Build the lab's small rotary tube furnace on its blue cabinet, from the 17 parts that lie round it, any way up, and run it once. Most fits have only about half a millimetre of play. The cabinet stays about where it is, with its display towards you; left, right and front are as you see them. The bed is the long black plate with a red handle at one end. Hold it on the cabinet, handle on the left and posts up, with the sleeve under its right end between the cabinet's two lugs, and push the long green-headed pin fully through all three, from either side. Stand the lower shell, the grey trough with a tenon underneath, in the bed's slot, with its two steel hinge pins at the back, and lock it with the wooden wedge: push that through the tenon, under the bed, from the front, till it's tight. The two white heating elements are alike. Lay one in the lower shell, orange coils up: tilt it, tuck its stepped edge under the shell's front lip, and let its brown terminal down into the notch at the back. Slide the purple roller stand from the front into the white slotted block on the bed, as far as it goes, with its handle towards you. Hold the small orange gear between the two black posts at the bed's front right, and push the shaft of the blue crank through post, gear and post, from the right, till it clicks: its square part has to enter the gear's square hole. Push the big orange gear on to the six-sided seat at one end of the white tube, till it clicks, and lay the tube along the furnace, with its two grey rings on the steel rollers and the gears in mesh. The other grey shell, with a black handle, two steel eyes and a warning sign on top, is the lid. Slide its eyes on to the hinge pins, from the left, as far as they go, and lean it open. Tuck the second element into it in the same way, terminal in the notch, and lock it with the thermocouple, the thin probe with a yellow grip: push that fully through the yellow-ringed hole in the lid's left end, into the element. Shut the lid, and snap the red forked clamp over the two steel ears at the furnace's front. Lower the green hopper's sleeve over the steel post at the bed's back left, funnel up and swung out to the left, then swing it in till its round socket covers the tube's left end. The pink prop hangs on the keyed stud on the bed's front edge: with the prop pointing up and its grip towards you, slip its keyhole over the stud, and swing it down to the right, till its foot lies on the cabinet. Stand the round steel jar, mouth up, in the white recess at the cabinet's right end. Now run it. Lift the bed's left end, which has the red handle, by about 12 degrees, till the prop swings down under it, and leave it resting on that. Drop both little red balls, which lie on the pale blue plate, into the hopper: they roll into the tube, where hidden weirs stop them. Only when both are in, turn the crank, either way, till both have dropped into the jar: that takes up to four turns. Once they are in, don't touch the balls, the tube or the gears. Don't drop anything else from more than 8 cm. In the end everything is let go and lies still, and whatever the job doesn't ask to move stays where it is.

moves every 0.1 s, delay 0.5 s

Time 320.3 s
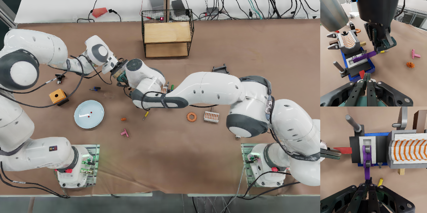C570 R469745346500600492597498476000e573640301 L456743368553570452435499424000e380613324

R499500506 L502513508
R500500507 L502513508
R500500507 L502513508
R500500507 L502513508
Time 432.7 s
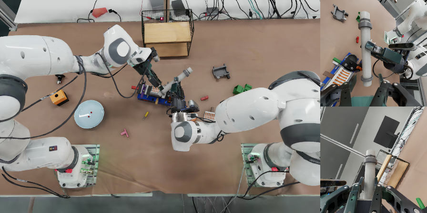C570 R519702361500495600543590505028e591609287 L500704350558571460517441421057e389598303

L509513499
L508513499
L508513500
L507512500
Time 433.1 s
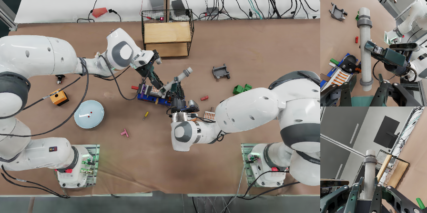C570 R519702361500495600543590505028e591609287 L502707349558571460517441421057e389600305

L507512501
L506511501
L505510502
L504509502
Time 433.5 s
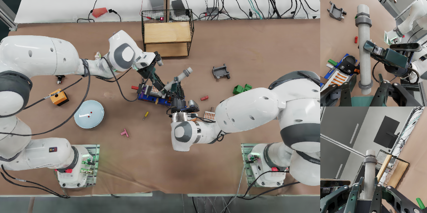C570 R519702361500495600543590505028e591609287 L504708348558570459517441421057e390600306

L503508503
L503508503
L503507502
L503505502
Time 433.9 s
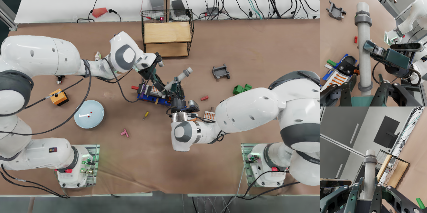C570 R519702361500495600543590505028e591609287 L505709347558570459517441421057e390601307

L503501502
L503498502
L503496503
L502496502
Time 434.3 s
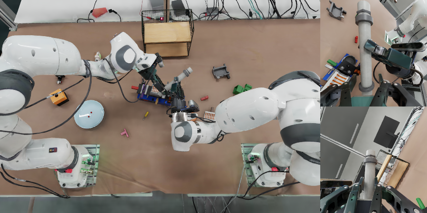C570 R519702361500495600543590505028e591609287 L505711347558571460517441421057e390601308

L501497500
hold
hold
L499500499
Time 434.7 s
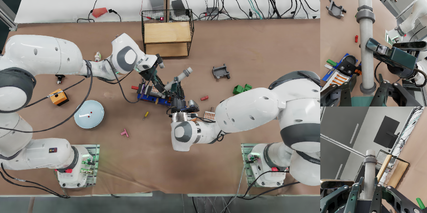C570 R519702361500495600543590505028e591609287 L505712347558571459517441421057e390602309

L498500499
L498500499
L499500499
L499500498
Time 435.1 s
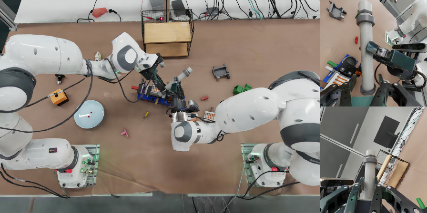C570 R519701361500495600543590505028e591609287 L506711348558571460517441421057e391602310

L499500498
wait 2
L499500499500500500460
L499500500500500500460
L499500500500500500460
L499500500500500500460
L499500500500500500472
L499500500500500500472
L499500500500500500472
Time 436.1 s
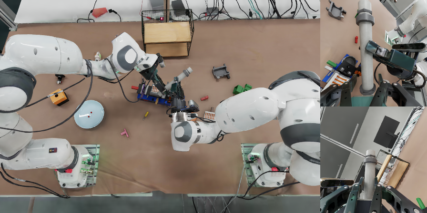C570 R519701361500495600543590505028e591609287 L506711348558571459517441421048e391602310

hold
hold
hold
hold
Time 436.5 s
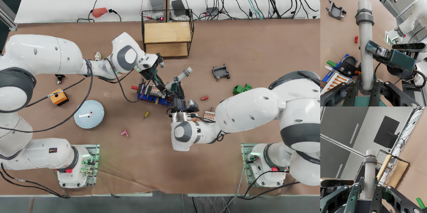C570 R519702361500495600543590505028e591609287 L506711348558571459517441421028e391602310

hold
hold
hold
hold
R500500500500501500520
R500500500500501500520
R500500500500501500520
R500500500500501500514
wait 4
